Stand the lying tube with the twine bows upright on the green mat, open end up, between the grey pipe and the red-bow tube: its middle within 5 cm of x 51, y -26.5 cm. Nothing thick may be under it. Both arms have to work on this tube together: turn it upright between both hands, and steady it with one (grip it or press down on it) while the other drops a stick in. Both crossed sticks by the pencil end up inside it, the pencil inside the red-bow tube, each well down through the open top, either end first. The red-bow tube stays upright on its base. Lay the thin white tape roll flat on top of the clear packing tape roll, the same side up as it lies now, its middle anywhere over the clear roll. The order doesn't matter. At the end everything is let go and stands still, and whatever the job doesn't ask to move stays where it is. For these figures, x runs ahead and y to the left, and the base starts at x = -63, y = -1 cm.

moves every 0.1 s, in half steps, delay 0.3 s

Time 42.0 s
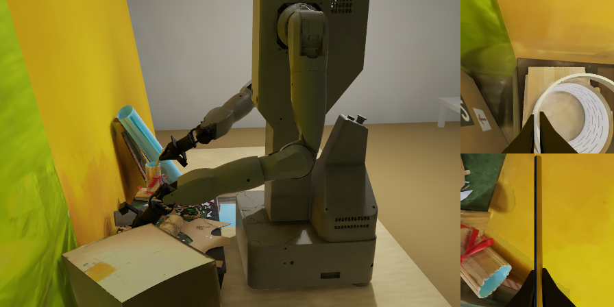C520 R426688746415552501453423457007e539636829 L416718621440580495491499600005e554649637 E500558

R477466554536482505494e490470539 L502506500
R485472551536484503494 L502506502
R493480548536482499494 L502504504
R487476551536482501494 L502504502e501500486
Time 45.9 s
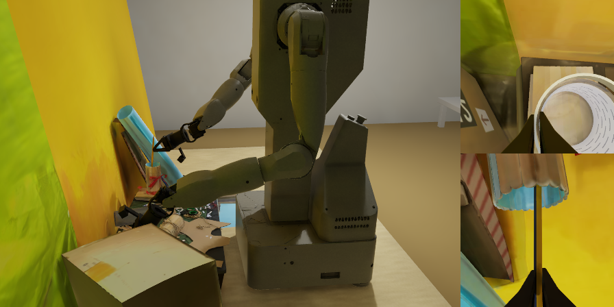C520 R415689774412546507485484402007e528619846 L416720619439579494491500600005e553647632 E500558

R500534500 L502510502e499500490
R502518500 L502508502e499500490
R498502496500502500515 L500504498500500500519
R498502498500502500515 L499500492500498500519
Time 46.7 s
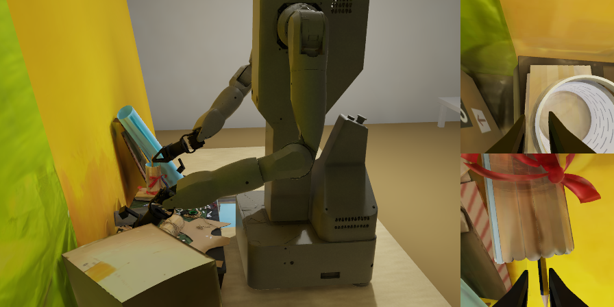C520 R415700772411546507484484403019e528624841 L416721620439579495491499600022e553647631 E500558

R553488489480510496500 L520484506
R545496474477510492500 L531498515516498504506e535502489
R542502462471512489500 L538496520529494509506e551504495
R541502446465512489500 L556502522535492511510
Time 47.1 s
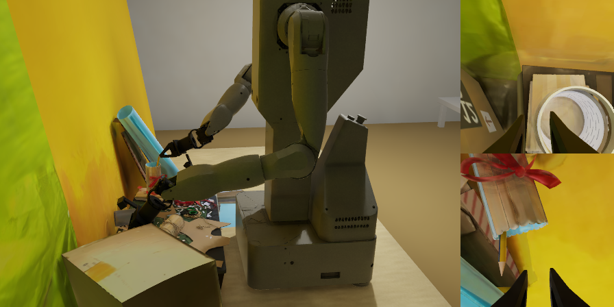C520 R425693768411546506477468408020e533623844 L415712620438579494490500600023e555647630 E500558

R548510434463510486500 L564510526535492511507
R547516432463512484500 L567516539537492512510
R542518434465512485500e538540463 L566516546537494510507
R534518435465514487500e538544455 L564512544537492510510
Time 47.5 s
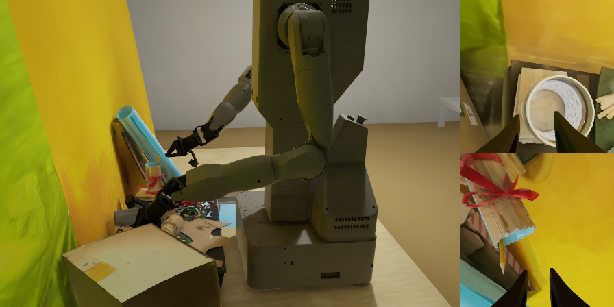C520 R432692762415553503468452419020e538625843 L422709622433574506487480597033e564647630 E500558

R535522433465514485500 L563508536537492512507
R533528433468514481500 L563508536537492514510
R526528436470516479500 L565512538537492512507
R514526439470518481500 L565512538537492510509
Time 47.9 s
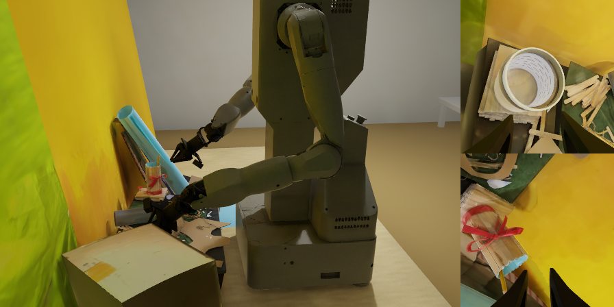C520 R439694750420560496456437436020e543631837 L432709629426564520485455588044e577648636 E500558

R512530439470518481500e533546433 L563508538537492512507
R514534437468518479500e537546427 L561506536537490512510
R523540432468516479500 L561508534537490512507
R521540432468516479500 L561508536537492512509
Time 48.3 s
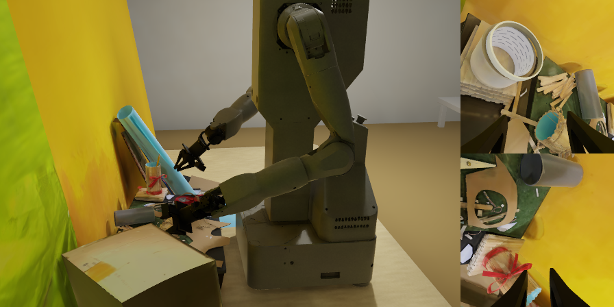C520 R443698737428569490442432456020e548638827 L443708635419550531486432572055e588648643 E500558

R514540435470516479500 L561508534537492512507
R508538440472516477508 L561510530535490511510
R508538440472516475508 L563512530537490512507
R507536444476518474518 L563512534537490510510
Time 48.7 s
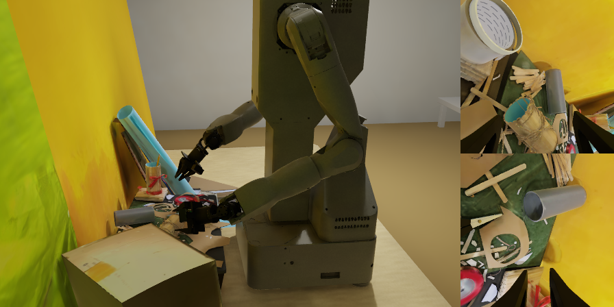C520 R446704725436575482428434478020e553645814 L453706642413532537490415551066e596647650 E500558

R507538446479518472514 L561512532537492510507
R505536444477516470521 L561508532537492512510
R501536448479518470515 L561510530537492510507
R501536450479518470522 L557508530533492509508
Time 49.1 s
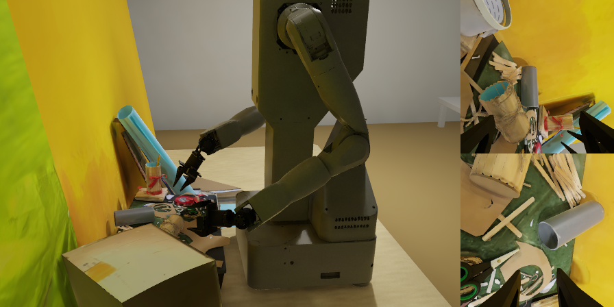C520 R447711715447581475417445498035e555649801 L464706647408514537497404528078e603645658 E500558

R497534445479516470515 L552510527529492507505
R495520463488510483508 L531510517518496504500
R495516469489508487515e497508451 L513508509506500501500
R497518470488510483514e499508452 L504504504
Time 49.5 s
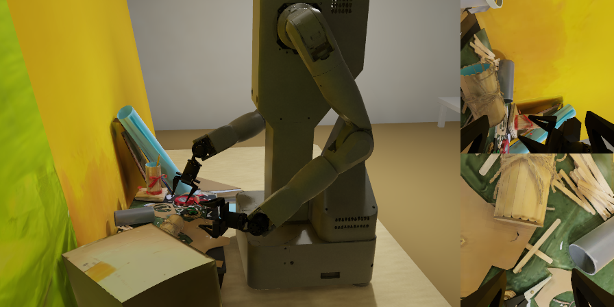C520 R449719706462587468407465515061e555652788 L474706652406497533504400505088e607644664 E500558

R498526474488512481509 L504502502
R505518472489506487500 L504502502
R502512476491504491512 L502502502
R497510486493504491512 L502502500e505502486
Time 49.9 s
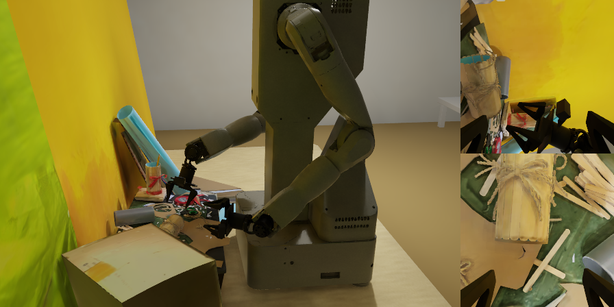C520 R447722702468588465406476524077e553653780 L477707654405495532505400499089e609643667 E500558

R497512488495504491507 Le505500486
R497512486495504491500
R498510484493506491500 L502506500
R500510482493506491500 L502506500
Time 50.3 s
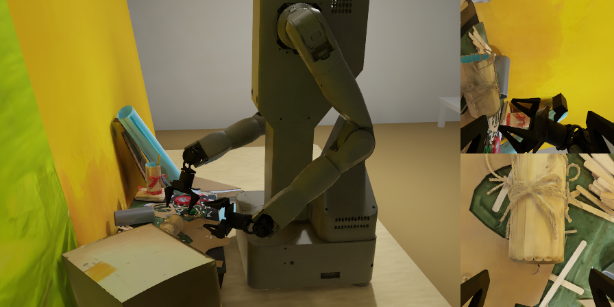C520 R449725697475588460405486529088e553653774 L477707654405495532505400499089e609643666 E500558

R499506488495504493500 L500504500
R499504492 L500504500
R496502498 L500504500
R496502500 L500504500
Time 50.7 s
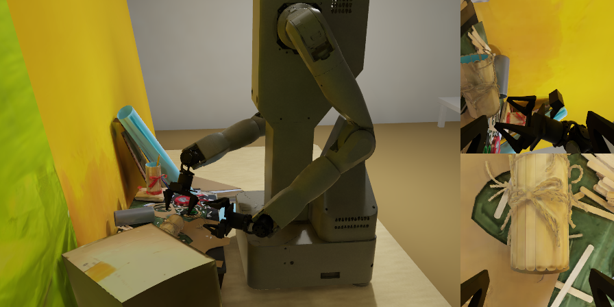C520 R448726694478588458406491532089e552653771 L477707654406495532505400499089e609643665 E500558

L500504500
hold
hold
hold
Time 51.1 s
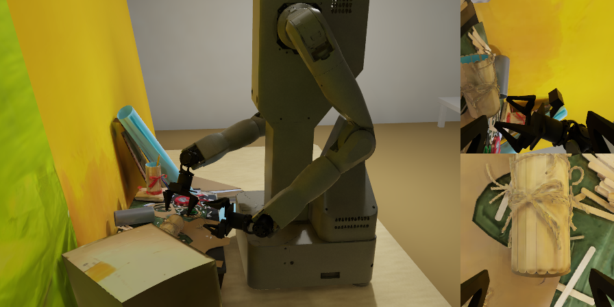C520 R448726694478588458406492533089e551653770 L477707654405495532505400499089e609643665 E500558

hold
hold
R500504500
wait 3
R495522491504500498500
R492542483508500497500
R488548477508500497500
R488538477506500499500
R490532481506500499500
R493526487
R495520489
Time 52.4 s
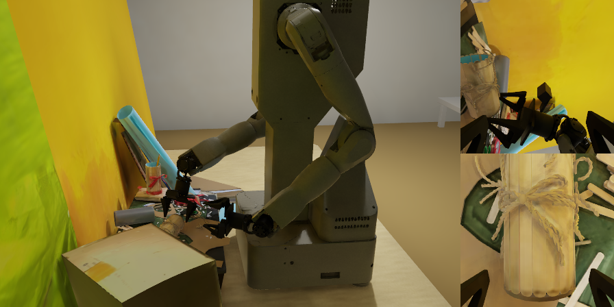C520 R446733692480590461406494533089e547653766 L477707654405495532505400499089e609643665 E500558

R497518492504500500500
R497518492
R495516489e480502500
R495516489502500500500e478502502
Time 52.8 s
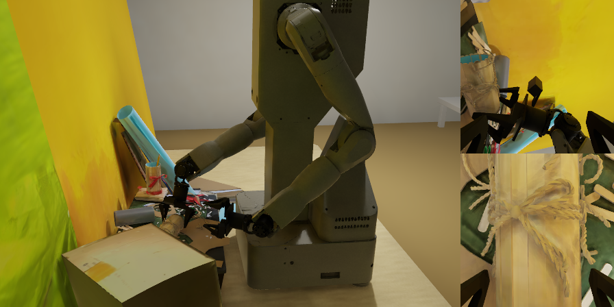C520 R445738690481591464406494534089e543652762 L477707654405495532505400499089e609643665 E500558

R494516495504500498500
R494516503
R496510502502500500460
R498506502502500500460
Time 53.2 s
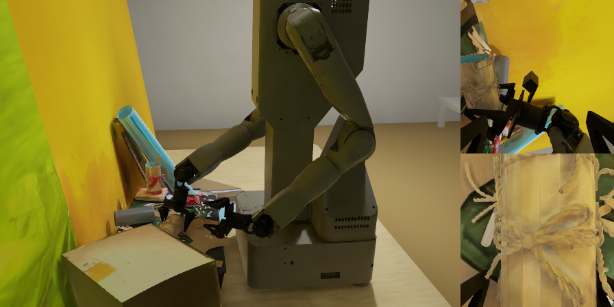C520 R445740686482591464406494533089e541652761 L477707654405495532505400499089e609643665 E500558

R500504502502500500460
R500504502502500502460
R500504502500500502460
R502506502500500500460
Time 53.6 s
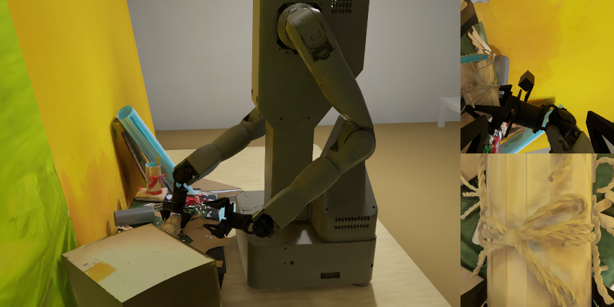C520 R444742687482592465406494533066e539651760 L477707654405495532505400499089e609643665 E500558

R502506502
hold
R500504500
hold
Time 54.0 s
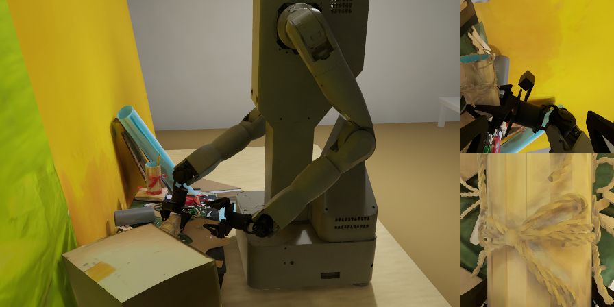C520 R444742687481592466406493533066e539651760 L477707654405495532505400499089e609643665 E500558

hold
R502504500
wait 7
R500482500500496500490 L485508513
R500462500500492500490 L468510523
R496442500498490502490 L455512534
R495440508498490502490 L444508537
R497436514498484502490 L446510537
R498432516496478502490 L451510533
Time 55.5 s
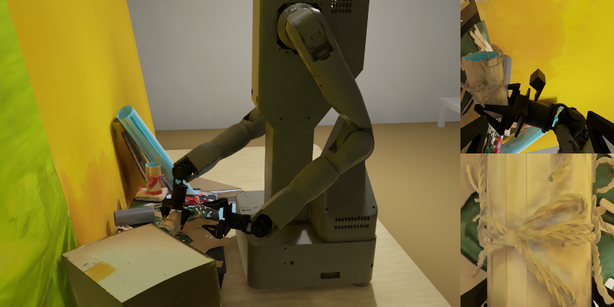C520 R445736686483592464405495530066e539652763 L474708656405496532504400499089e607644666 E500558

R495450514498484502490 L466508523
R488456517498486504490 L463508525e474512498
R495456514498484502490 L457512530e468514497
R497468506498488502490 L447512533
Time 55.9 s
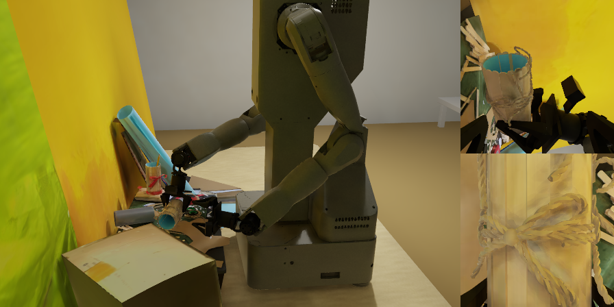C520 R446725687488591461402496521066e539652770 L466709662406495532505400499089e601646668 E500558

R494490503 L437504524
R498504502 L436500520
R500504500 L437498524
Re509506489 L441496527
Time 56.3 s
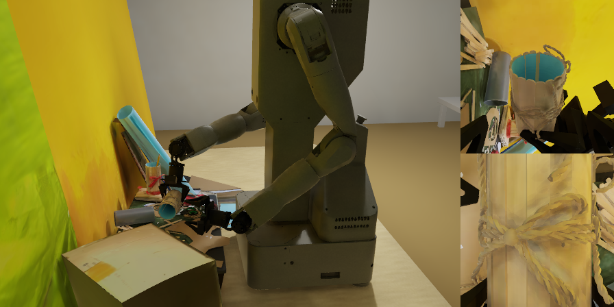C520 R444716690491590458401495512066e535651777 L457711668406496533504400499089e594649669 E500558

R502504498e509506487 L444498521e458512494
R502502496 L454498516e467510487
R504504496 L465500513
R502504500 L470500499
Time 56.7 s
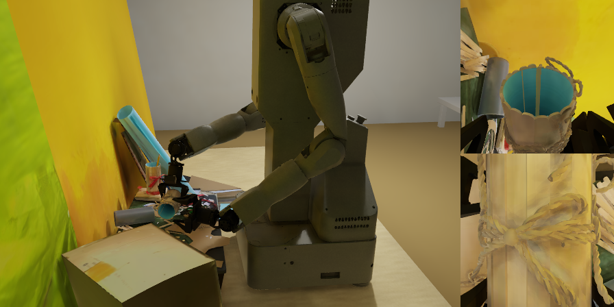C520 R443716690490591459401494511066e535651777 L446711672405495532505400499089e585651670 E500558

R502504500 L472504501
L482500502
L490500501
L498502500502498500460
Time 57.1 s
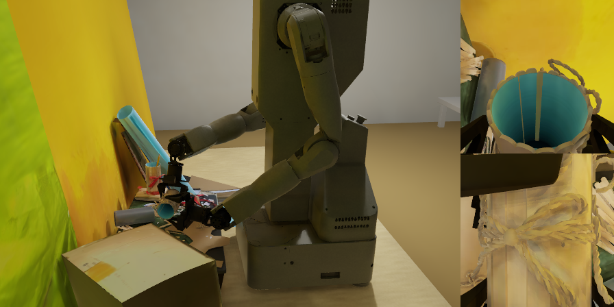C520 R443716690490591459401494512066e535651776 L440711675406495533505400499089e580652669 E500558

L498502500502498500460
L500504502500500500460e501504492
L500504502500500500460e501504490
L500504500500500500460
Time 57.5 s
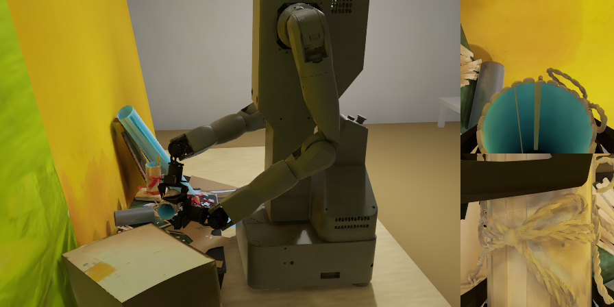C520 R444716690490590459401494512066e536652776 L438710675406495533505400499075e578652669 E500558

L502504500500500500460
R500498498490502501490 L502490502490502503490
R502492498480502504490 L502478502480502504490
R507484495469504507490 L504464504469504507490
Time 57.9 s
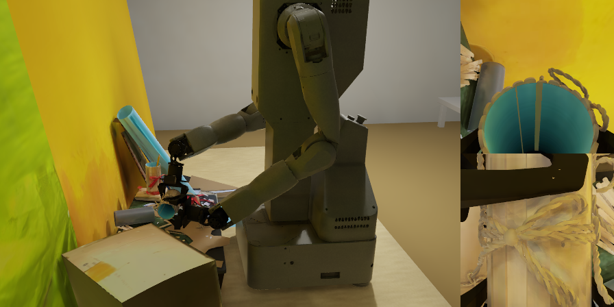C520 R443716690490591459401494511066e536652776 L437710675405495532505400499067e579652669 E500558

R513484495465504507490 L510462505465504509490
R515484493461504506490 L511462507463506509490
R513484493461504506490 L511460507463506509490
R511480491463504509490 L509458507463506509490
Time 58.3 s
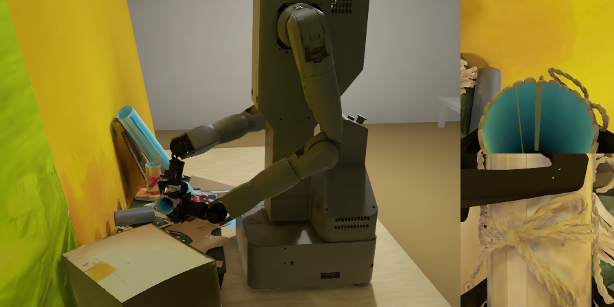C520 R443713689486584448401492513066e540652777 L437706676406496533508401511067e581652667 E500558

R511478489463504509490 L509456507463504509490
R511480489463504509490 L509458509463504509490
R511480489461504508490 L511460511463506509490
R511480489463504509490 L511462511463506509490
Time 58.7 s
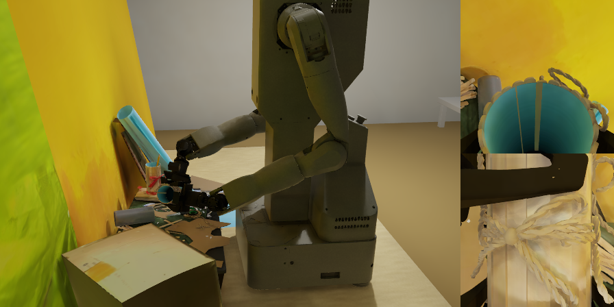C520 R444708688479564426402491520066e550653777 L438696677407501538516410540067e587650661 E500558

R509480489463504509490 L511462511463506509490
R507478489463504509490 L511462513463504509490
R507476487463502509490 L509462513463504509490
R509476487463502509490 L511462515463504509490
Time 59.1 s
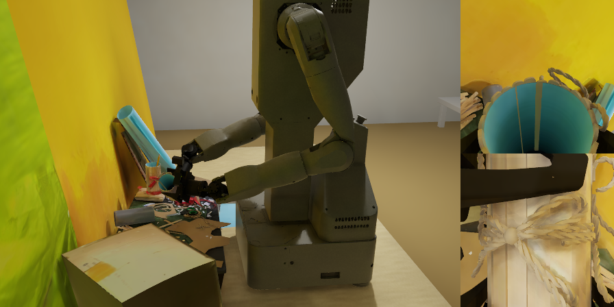C520 R444703687473543414404491525066e556653775 L439688679408505540522423560067e591649657 E500558

R507474489463504509490 L511462515463506509490
R507474489463504509490 L511464515463506509490
R505474486463504509490 L511466515463506507490
R507472487463502509490e489504487 L511468515463504507490
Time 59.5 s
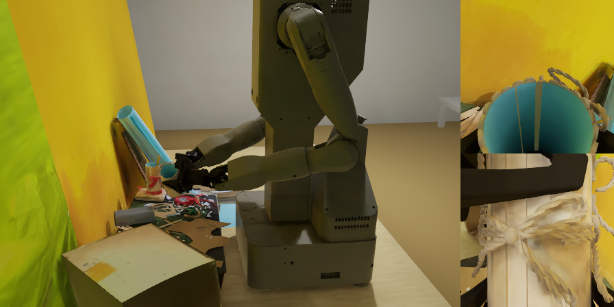C520 R445696685469516406405492530066e559653772 L440680682409510540528443577067e595647651 E500558

R505470486463502509490e485504491 L511466515463504509490
R507470487465502509490 L509466515465504509490
R503468488465502511490 L509464515465506509490
R501472486469502509490 L509470513469506507490
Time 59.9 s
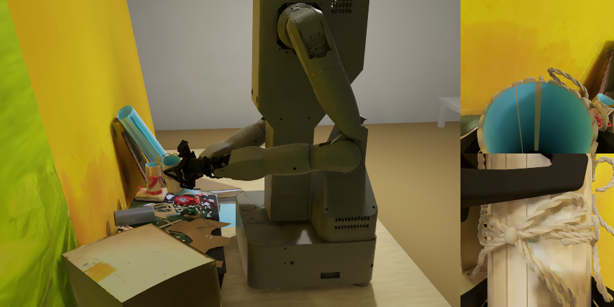C520 R446689683465488407407496536066e559653767 L442673685410516540534468588067e597646644 E500558

R501478486473502507490 L505474509473504507490
R501488494485502505490e486504499 L501484508485502505490
Re491504509 L499494506
R500504498 L500500504
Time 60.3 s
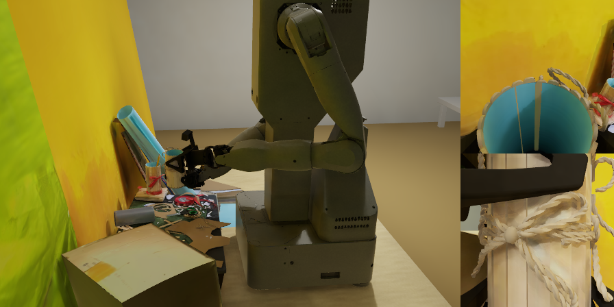C520 R447683682464464414408500538066e557653763 L444667687410521538537493592067e598644639 E500558

R500504500 L499500506
L499500506
L500500504
R500504500 L500500504
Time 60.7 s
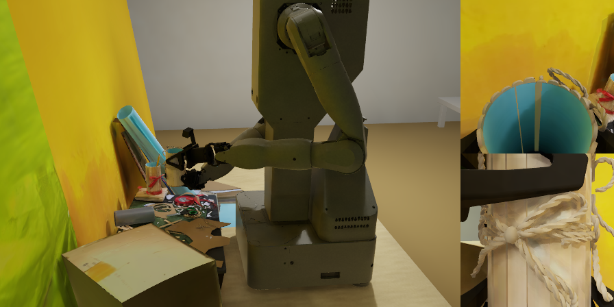C520 R447681681463457418408502540066e556653762 L445666687410523537538501592067e598643636 E500558

R500504498 L502502504
R500504498
R502504498
R502504500
R500504500
R500504498
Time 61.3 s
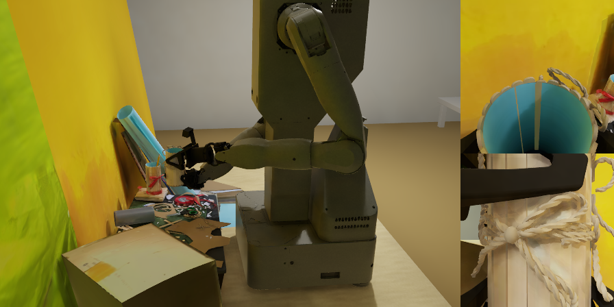C520 R447681681464457417408501539066e555653763 L445666688410523537538500592067e598643636 E500558

R500504500500498500525
R500504500500498500525
R500504500500500500523
R496502502500502498505 L499506494
R498504504 L499506494
R500502504 L498506496
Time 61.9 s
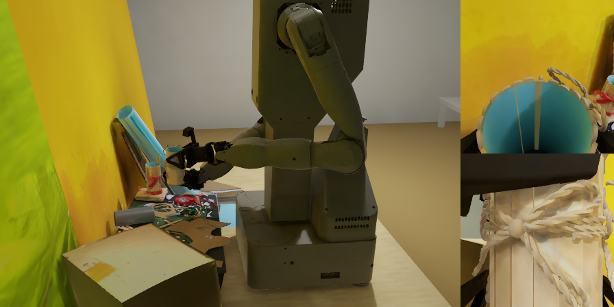C520 R448681680465458416408500538087e555653763 L445665689410522538539499592067e598643636 E500558

R500502502 L498506496
R508508525509502493500 L498504498
R518514548518506484500
R530520569526508478500
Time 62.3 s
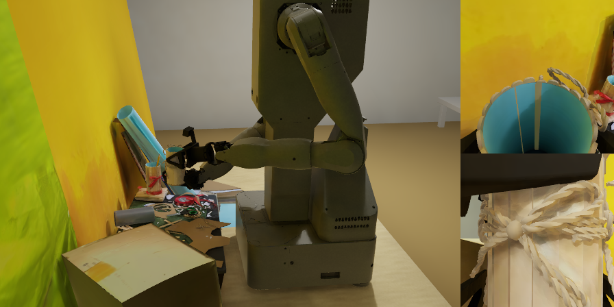C520 R447681680465458416408499539089e556653763 L445665689410522538539499592067e598643636 E500558

R538536580531508475500
R533528555522504484500
R512530539520504484496 L510522499500502500490
R495544536526506476500 L520544498500504500490
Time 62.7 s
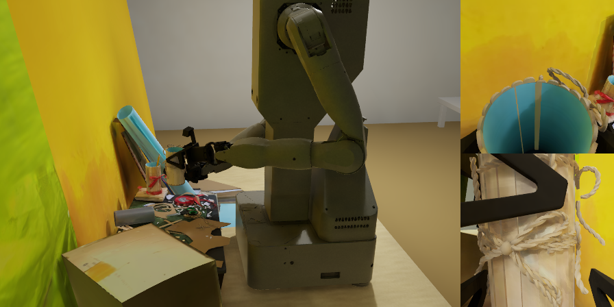C520 R449681688458472414410505542089e564652770 L445665689410522538539499592067e598643636 E500558

R479538530528508479489 L530566497500506500490
R478542524526508480492 L538578498500506498490
R480542518520506484500 L536570497
R478540516520504484493 L538568502500506498490
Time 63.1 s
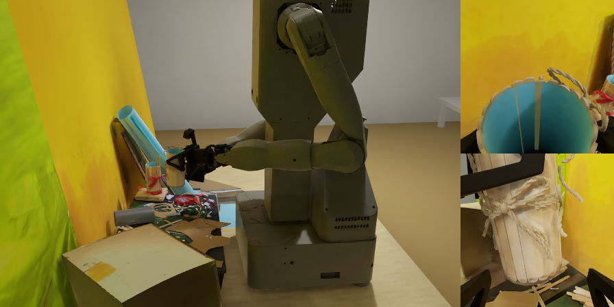C520 R452688696453491412412510546085e572651777 L445667689410521539539499592067e598643636 E500558

R474544518524506482493 L538570504500508498490
R472538517521506486500 L534564503500506498490
R472532515519504486493 L536568499498504498490
R472542517522506482493 L538570502500506500490
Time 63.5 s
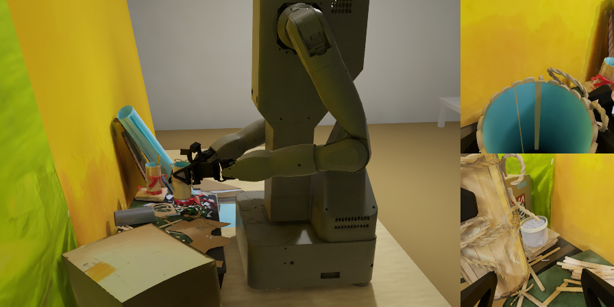C520 R447697700449514415416514552072e572651779 L452681688412521542543499590067e601642635 E500558

R472538515521506486500 L536564503500506498490
R475536514521506486493 L536568499500506498490
R474542516522506482493 L538570500500506498490
R477536510520504484495 L532562501500506498490
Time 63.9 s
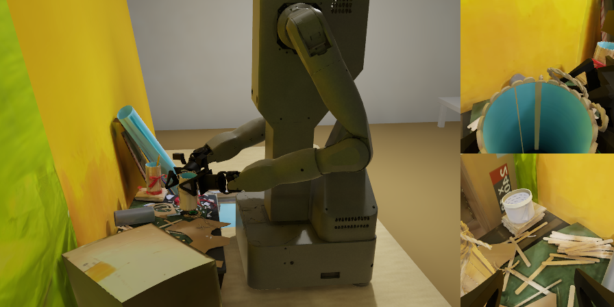C520 R442705703449533421420516558063e568652779 L458692688413521545546499589067e602641635 E500558

R473540507524506482492 L530564499
R473550507528508479492 L526564501500506500490
R472558501530508477490 L520560502
R471558493531508475495 L510554501
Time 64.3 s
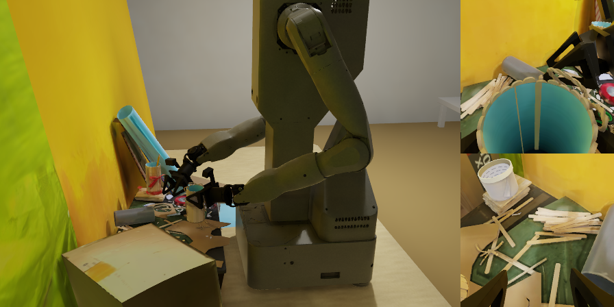C520 R438713707451551429424516563054e563652778 L464705687415522548549499587067e602641635 E500558

R473558483529508475492 L502542502
R474556477528508477495 L499536508
R484532480517504488500 L497524506
R486528479515504489495 L500514504
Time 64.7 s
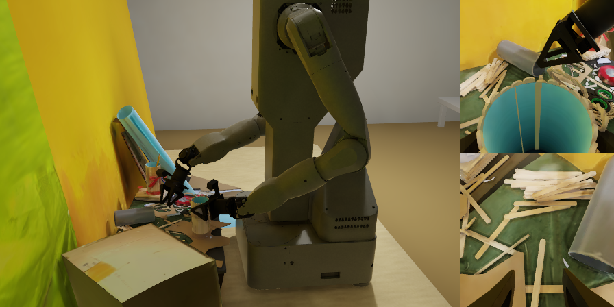C520 R434725708459573445431514571041e554653773 L468716686416523550551499586067e601642636 E500558

R488532481517504488495 L502506502
R496544483520504484500e455496472 L502506504
R494522481511502491500e466498483 L502504504
R487512485509502493500 L500504504
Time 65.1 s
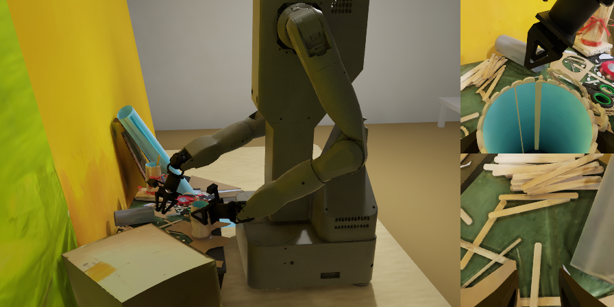C520 R430733704465584458435511575034e545652766 L467720686416523550551499586067e599643638 E500558

R491518493509504493500 L502506504
R495522493509504493500 L502506504
R495516491507502495500 L501504506
R495514491507502495500 L501504506
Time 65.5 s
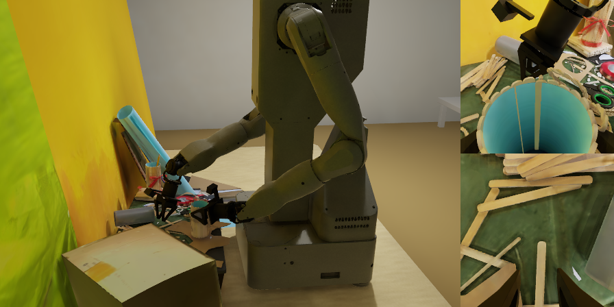C520 R431738701471589466437509577032e540652762 L467719686416522550551499586067e599643638 E500558

R492514495509502495500 L501504506
R495512493506502497500e476498496 L502504504
R494506495e483500504 L502506502
L500510500
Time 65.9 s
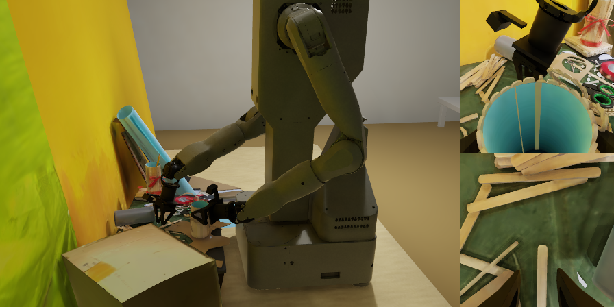C520 R430742700475593471439508579032e535651758 L467720687416522550551499586067e598644638 E500558

R497504508 L500508500
R499504508 L500506500
R499504506 L500506500
R500504504 L500504500
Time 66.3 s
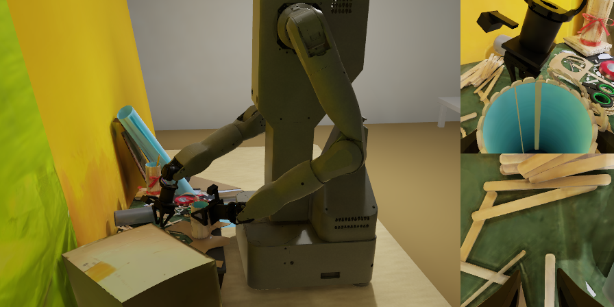C520 R430742698476593472439508579032e533650757 L467720687416522550551499586067e598644638 E500558

R500504504 L500504500
L500506500
L500504500
L500504500
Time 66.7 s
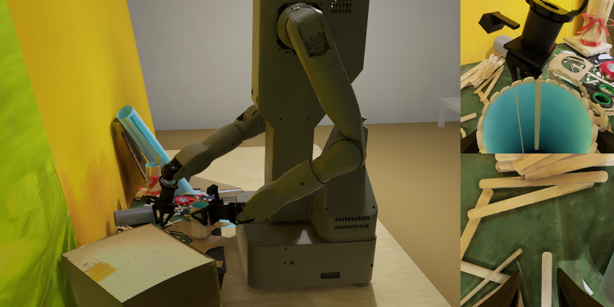C520 R430742698476593473439508579032e533650757 L467720687416522550551499586067e598644638 E500558

R500504500 L500504500
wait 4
R498508502500500500492
R493512505500502500492
R493512505
R494508501
R496508498
R496508498
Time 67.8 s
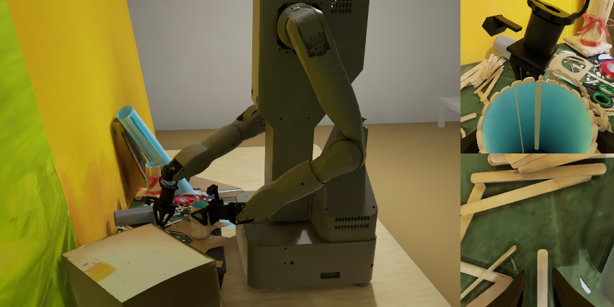C520 R430744700477594474440507580024e532650757 L467720687416522550551499586066e598644638 E500558

R498508498e489502511
R498508496e489502511
R496506498
R498508502
